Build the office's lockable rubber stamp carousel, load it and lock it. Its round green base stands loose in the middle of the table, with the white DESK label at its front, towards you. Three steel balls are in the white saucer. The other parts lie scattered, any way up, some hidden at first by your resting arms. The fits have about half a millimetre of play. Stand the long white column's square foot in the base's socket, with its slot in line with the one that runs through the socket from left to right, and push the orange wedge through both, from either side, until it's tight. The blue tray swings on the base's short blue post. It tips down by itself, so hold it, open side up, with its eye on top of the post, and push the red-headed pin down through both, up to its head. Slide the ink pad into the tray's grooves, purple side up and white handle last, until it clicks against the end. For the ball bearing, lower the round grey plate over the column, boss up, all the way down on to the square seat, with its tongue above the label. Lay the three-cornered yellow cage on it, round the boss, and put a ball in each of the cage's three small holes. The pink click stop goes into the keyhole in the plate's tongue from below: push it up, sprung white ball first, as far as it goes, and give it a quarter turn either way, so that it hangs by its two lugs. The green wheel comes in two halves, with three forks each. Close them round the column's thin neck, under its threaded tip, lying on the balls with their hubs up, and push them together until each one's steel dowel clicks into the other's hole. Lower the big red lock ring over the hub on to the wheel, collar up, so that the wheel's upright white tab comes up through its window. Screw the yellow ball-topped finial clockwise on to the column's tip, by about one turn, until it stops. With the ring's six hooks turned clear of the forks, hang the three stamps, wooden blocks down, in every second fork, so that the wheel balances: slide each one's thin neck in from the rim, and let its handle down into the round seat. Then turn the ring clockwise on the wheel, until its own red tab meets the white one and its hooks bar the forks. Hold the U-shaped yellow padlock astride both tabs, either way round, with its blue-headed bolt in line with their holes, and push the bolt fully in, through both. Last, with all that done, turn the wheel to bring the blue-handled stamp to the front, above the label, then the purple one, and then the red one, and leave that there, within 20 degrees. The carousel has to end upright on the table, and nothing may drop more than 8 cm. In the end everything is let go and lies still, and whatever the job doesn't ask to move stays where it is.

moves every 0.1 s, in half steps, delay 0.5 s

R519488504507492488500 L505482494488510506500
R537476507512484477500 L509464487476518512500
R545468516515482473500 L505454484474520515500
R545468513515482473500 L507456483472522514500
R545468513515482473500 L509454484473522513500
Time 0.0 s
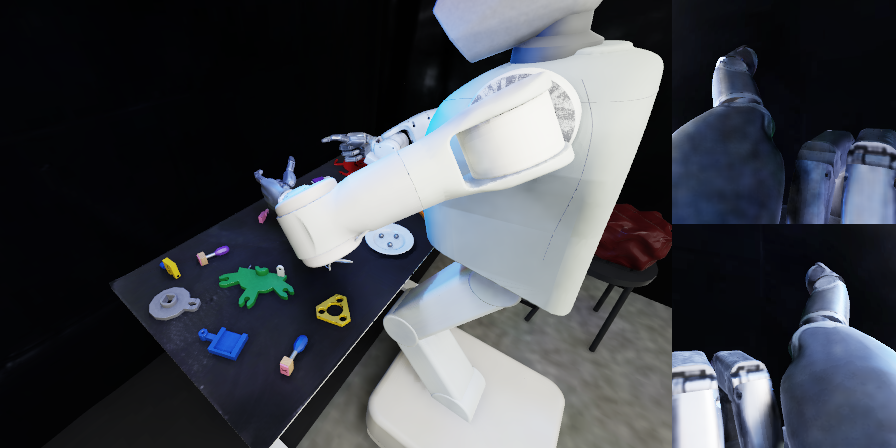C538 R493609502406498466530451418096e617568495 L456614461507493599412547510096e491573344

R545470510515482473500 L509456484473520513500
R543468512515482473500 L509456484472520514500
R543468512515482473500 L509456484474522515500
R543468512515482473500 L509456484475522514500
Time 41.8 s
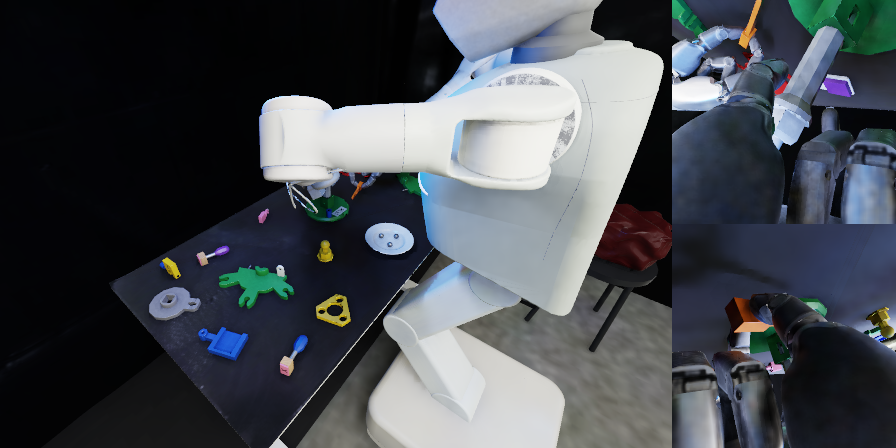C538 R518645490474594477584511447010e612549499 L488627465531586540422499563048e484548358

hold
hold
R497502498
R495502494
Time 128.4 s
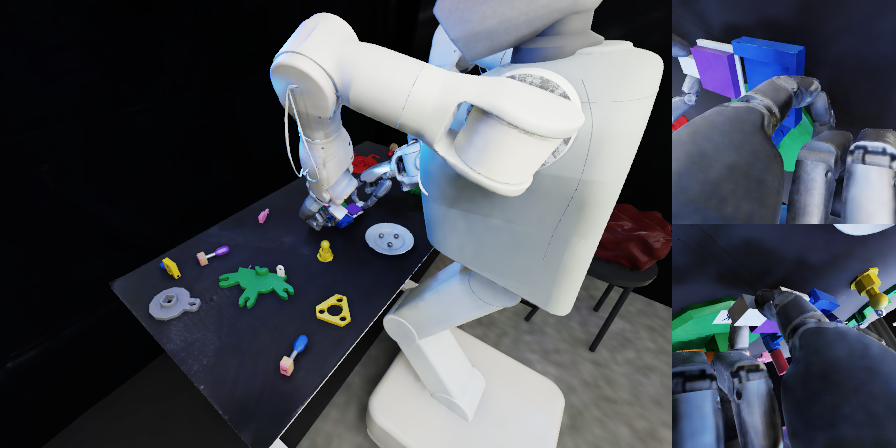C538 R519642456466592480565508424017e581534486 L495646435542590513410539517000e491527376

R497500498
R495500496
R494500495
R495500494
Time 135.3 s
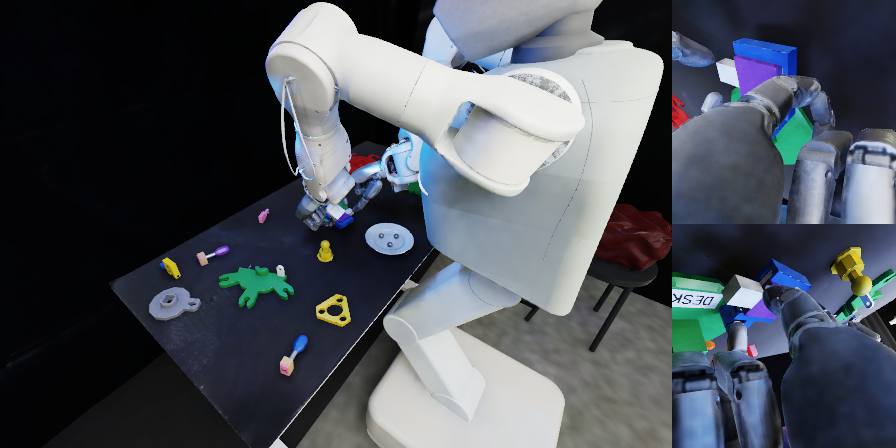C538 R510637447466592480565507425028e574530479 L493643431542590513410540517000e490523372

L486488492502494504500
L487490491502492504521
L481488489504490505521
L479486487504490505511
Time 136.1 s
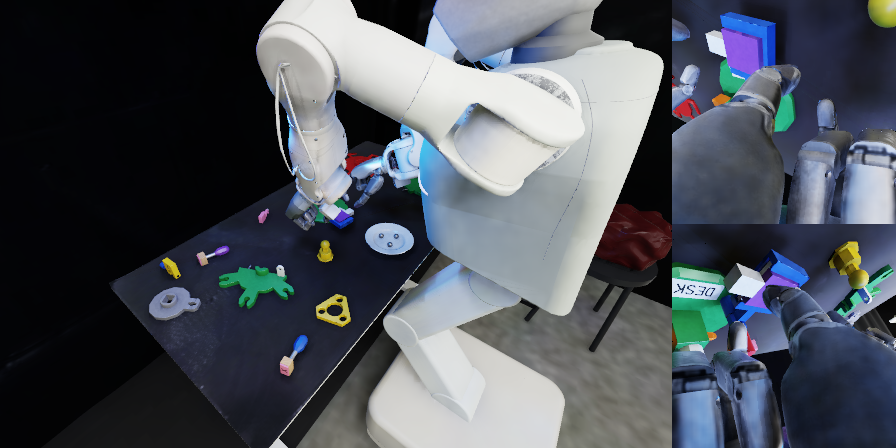C538 R511635448466592480565508425028e574527478 L486636425535591520406534509033e490517365

L489492492503494502522
L488492493502494504522e506488502
L489492495500496503511e506488505
Re495494494 L491492496500498503500
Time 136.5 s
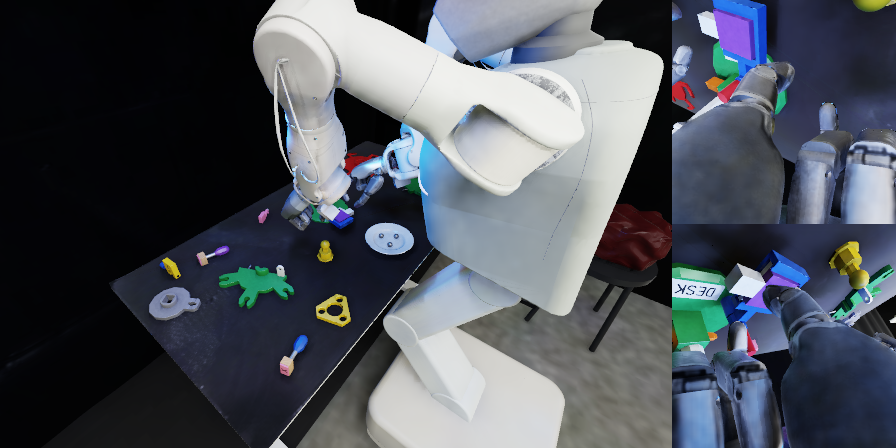C538 R511635448466592480565508424028e574527478 L482634422530592525405530505038e489516362

Re493494492 L492494494502496501500
L492496494503496502500
L491496496
L492494497502496501500
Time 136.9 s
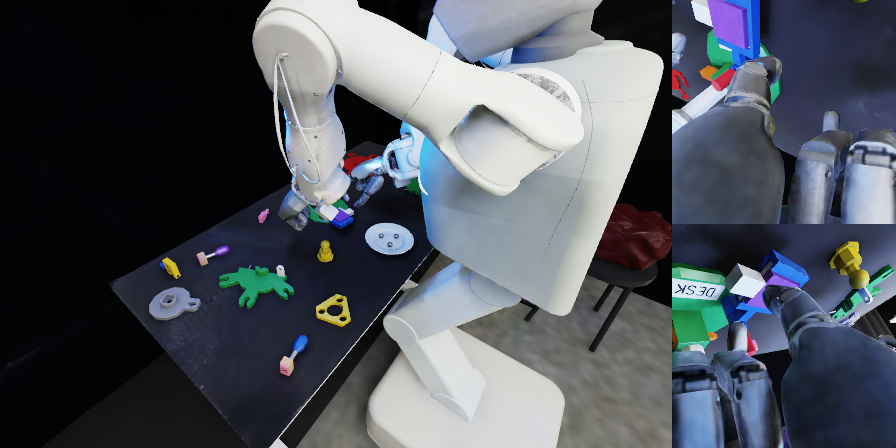C538 R511635448466592480565508424028e574527478 L480632421528592527404529501059e490514361

L494494498
L494496495500496503500
L494496495
L494496495
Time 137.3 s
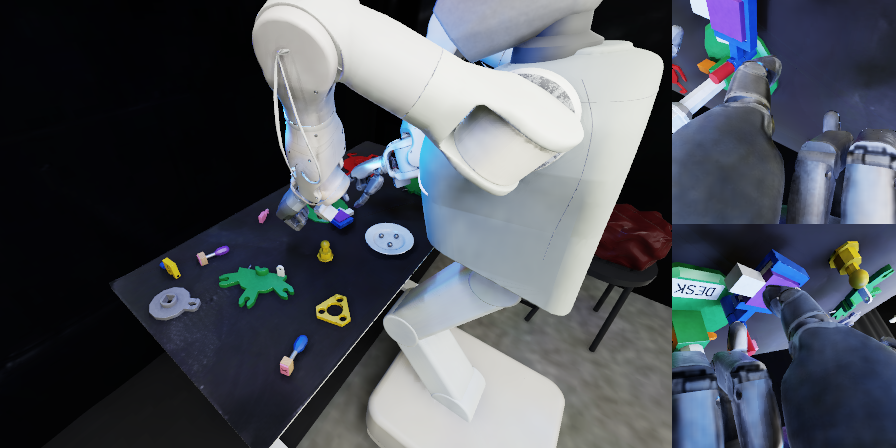C538 R511635448466592480565508424028e573526477 L478631420526592528404527500059e490513360

L494496495502496501500
L494496495
L492496497502496501500
L492496497
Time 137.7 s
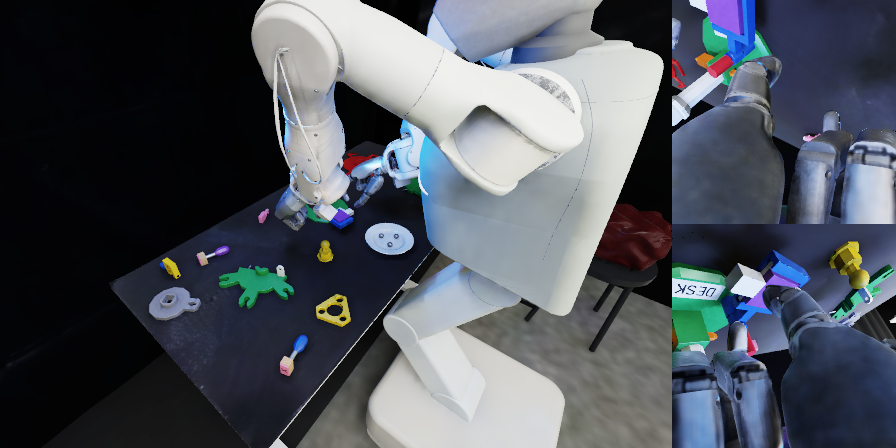C538 R511635448466592480565508424028e573526477 L477630419524592530403526498059e490513359

L494496495500496503500e504494505
L497498498e504494508
hold
hold
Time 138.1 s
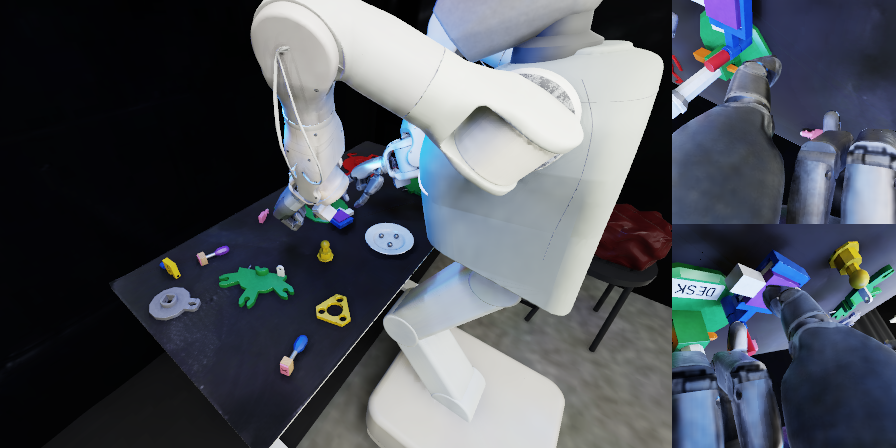C538 R511635448466592480565508424028e573526477 L476629418523592531403525496059e490512358

hold
L487502501503498500500e497504498
L460510500507490500500e490518493
L426524496512478501500e482536487
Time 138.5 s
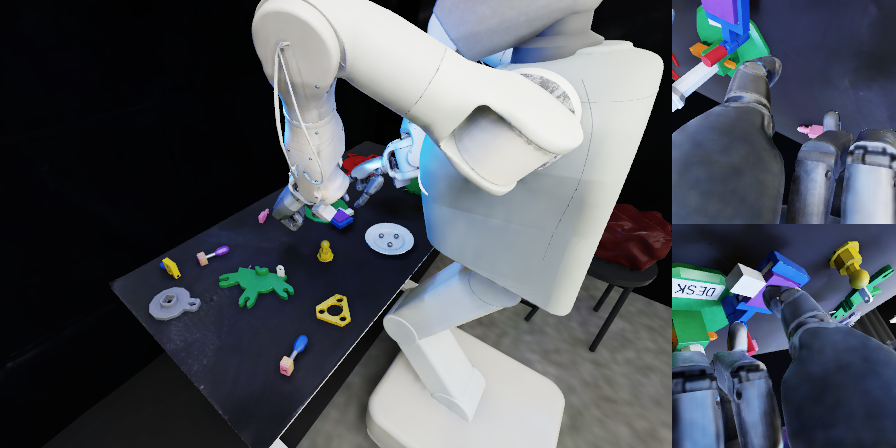C538 R511635448466592480565508424028e573526477 L476629418522592531403524495059e490512358

L392534485515470503500e477552481
L363540464517464507500e476564475
L344544435518460513500e478572469
L335546404515458516500e481576461
L336540375512458521500e486574458
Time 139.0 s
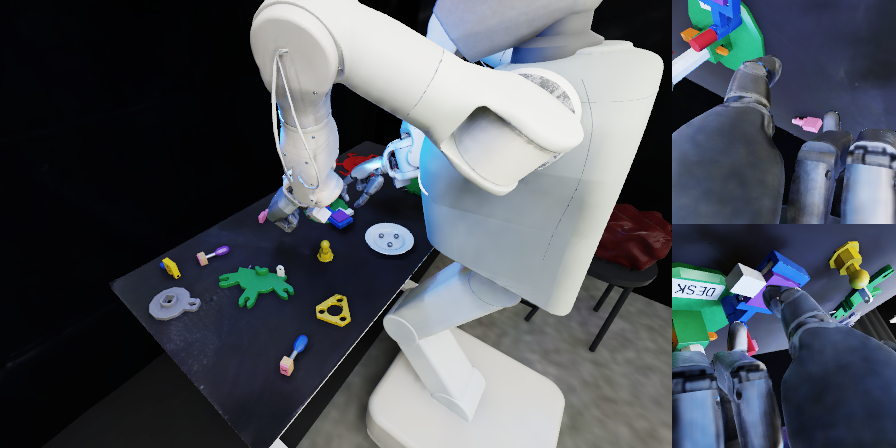C538 R511635448466592480565508424028e573526477 L469630418519591536403524490059e489515357

L349530354507460525500e494568458
L371518348502466524500e498558459
L398506358501474523500e500548463
L428500385499480519500e501534471
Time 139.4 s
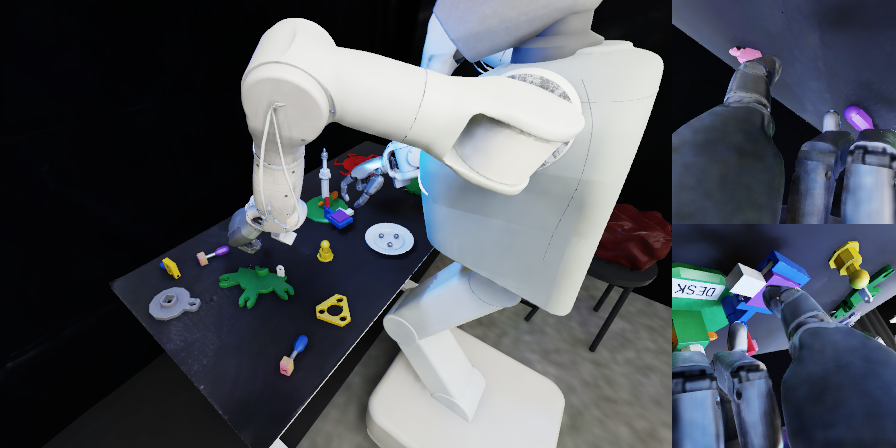C538 R511635448466592480565508424028e573526477 L438639408500586551408519467059e485528352

L460498429499488512500e503520482
L487500473e500508493
L498500496
hold
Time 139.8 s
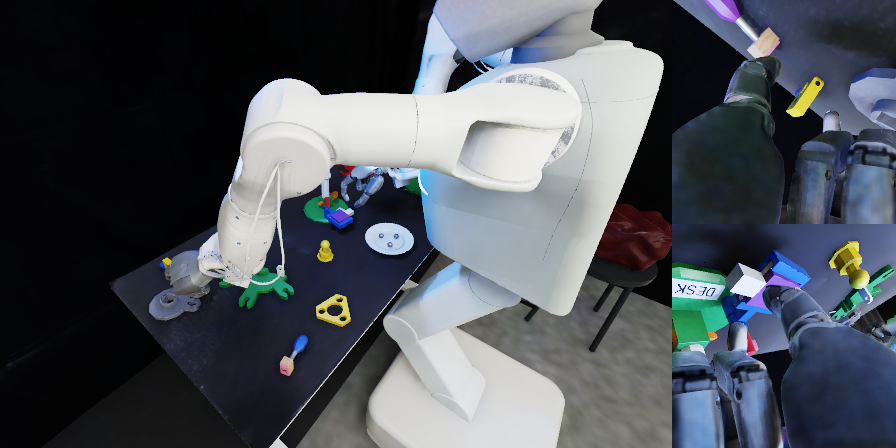C538 R511635448466592480565508424028e573526477 L408644378471581551417506444059e483541343

hold
hold
L498504499
L498506499
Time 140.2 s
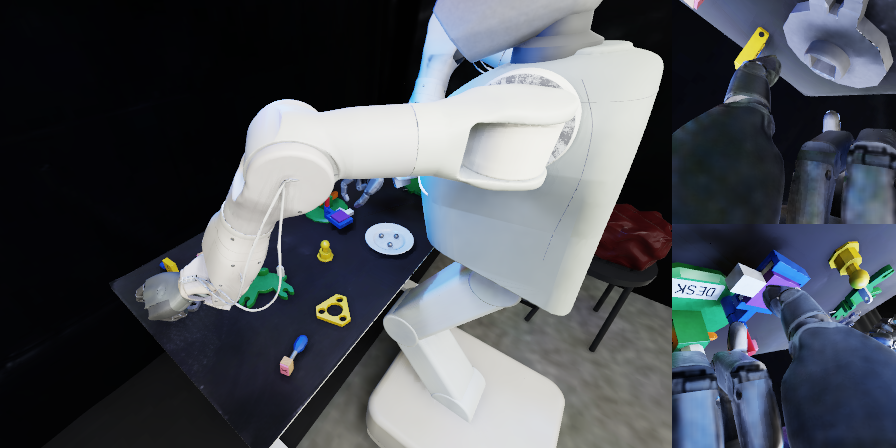C538 R511635448466592480565508424028e573526477 L401643366462579548421500438059e483545340

L500508500
L500508500497500500500
L500508500
L500508500
L500508500
L500508500
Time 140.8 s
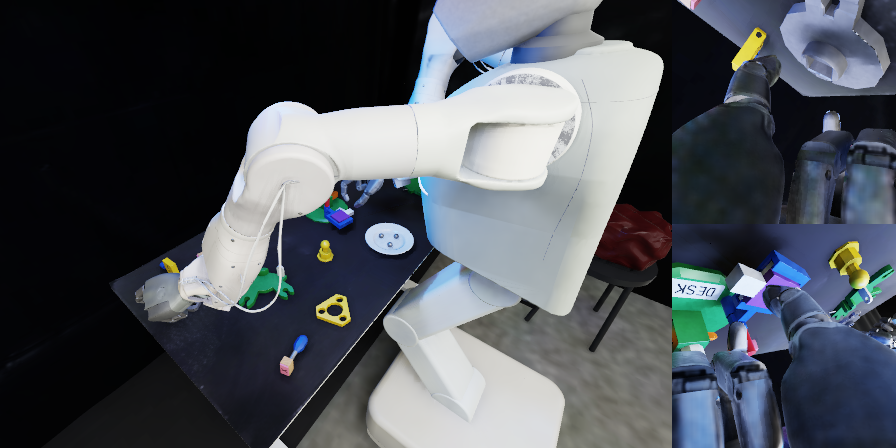C538 R511635448466592480565508424028e573526477 L400644366462579548422500438059e483546340

L500508500
L500508500
L500508500
L499508502
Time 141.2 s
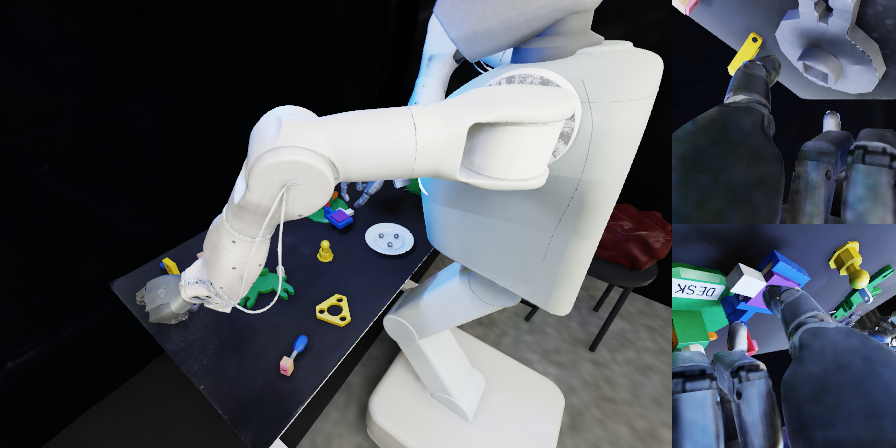C538 R511635448466592480565508424028e573526477 L400646366461579547422499438059e483548341

L499506502
L499506502
L499508502
L500508503
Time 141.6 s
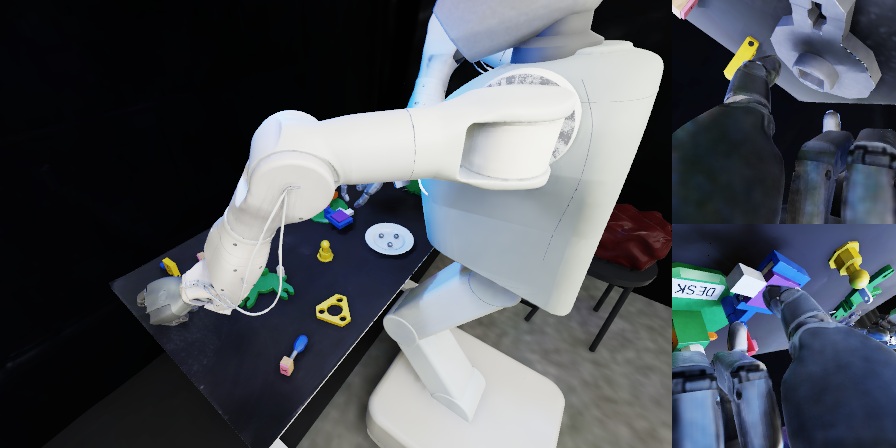C538 R511635448466592480565508424028e573526477 L400647366461579547422499438059e484549342

L502506501
L499506502
L498506503
L498506503
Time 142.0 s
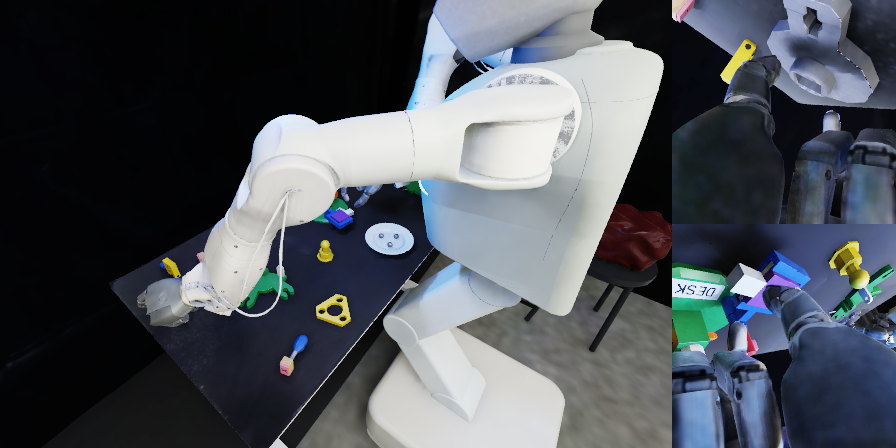C538 R511635448466592480565508424028e573526477 L400648366461579547422499438059e484551342

L498506503500498500500
L499506502e501504513
L499504502
L499506504
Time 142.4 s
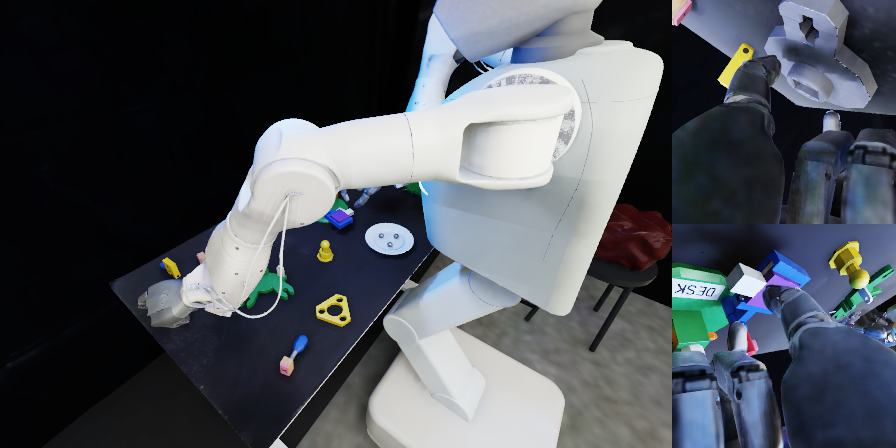C538 R511635448466592480565508424028e573526477 L399650366461579547422499438059e484552343

L499506504
L498506503
L499504502
L502504501498500499460
